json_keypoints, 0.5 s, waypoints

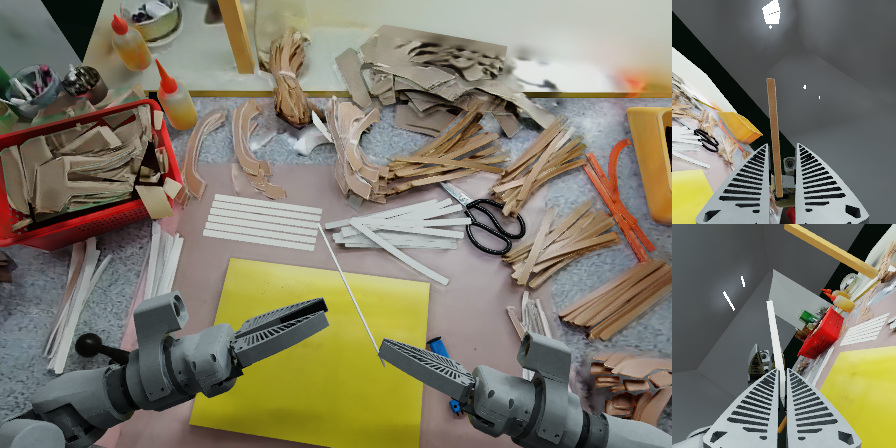R 471 -44 169, 34 93 12, 52 -7 -85, 7. L 500 52 216, 35 -92 17, -65 -10 76, 33. Camera 316 -8 834, 45 6 -89, 5 -100 -4
{"right": {"points": [429.9, -156.3, 154.0, 463.6, -43.4, 180.4, 477.5, -45.4, 157.4]}, "left": {"points": [458.6, 162.4, 195.1, 483.2, 49.2, 236.0, 517.7, 54.7, 195.7]}}

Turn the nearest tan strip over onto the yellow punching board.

{"right": {"points": [420.2, -159.1, 157.9, 457.4, -48.2, 187.4, 469.1, -49.2, 167.0]}, "left": {"points": [469.7, 153.1, 191.3, 489.9, 40.9, 237.4, 524.1, 43.0, 196.8]}}
